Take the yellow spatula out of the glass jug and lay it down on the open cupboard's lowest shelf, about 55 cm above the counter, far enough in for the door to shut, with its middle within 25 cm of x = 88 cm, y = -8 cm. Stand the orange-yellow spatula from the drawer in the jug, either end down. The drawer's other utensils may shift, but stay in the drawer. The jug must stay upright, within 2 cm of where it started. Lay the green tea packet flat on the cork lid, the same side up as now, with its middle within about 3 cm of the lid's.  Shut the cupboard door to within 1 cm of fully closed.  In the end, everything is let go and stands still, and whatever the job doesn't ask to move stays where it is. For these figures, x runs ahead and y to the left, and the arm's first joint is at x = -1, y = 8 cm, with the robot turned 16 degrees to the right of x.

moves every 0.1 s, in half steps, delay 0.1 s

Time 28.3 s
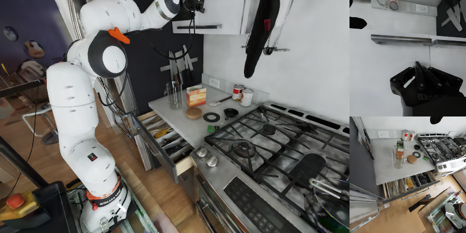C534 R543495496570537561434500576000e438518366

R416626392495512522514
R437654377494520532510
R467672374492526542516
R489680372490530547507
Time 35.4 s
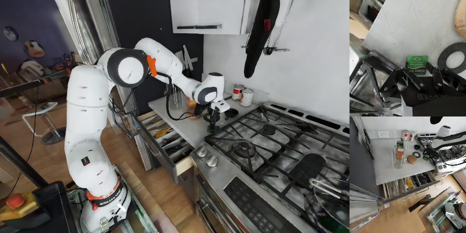C534 R546648421500600501528499596065e455526366

R500512496498500502460
R500512496498500502460
R500512496
R500512496
R500512496
R500512496
R500480496
R500448496
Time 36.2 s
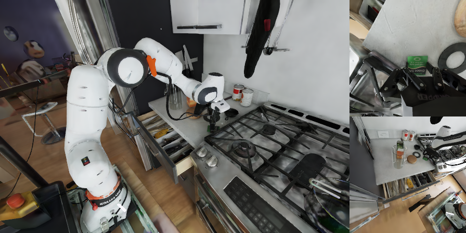C534 R546648421500600501528499596064e455526366

R483420523498490502490
R467400550498480502460
R454416575498470500460
R449438587496466500460
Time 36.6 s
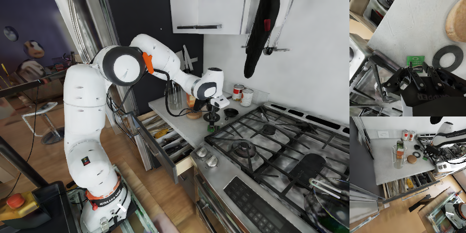C534 R544641425500600502524498597038e453524365

R500500500500500500466
R500500500500500500476
R513502483500504500486
R510494499
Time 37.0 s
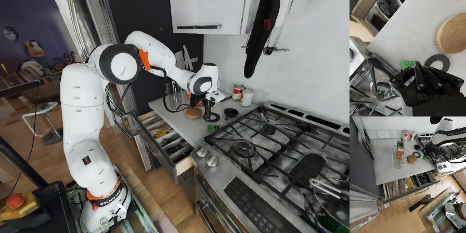C534 R539638430499600502517498598005e450523365

R507490510
R505490510
R505490510
R505490510
R504492508
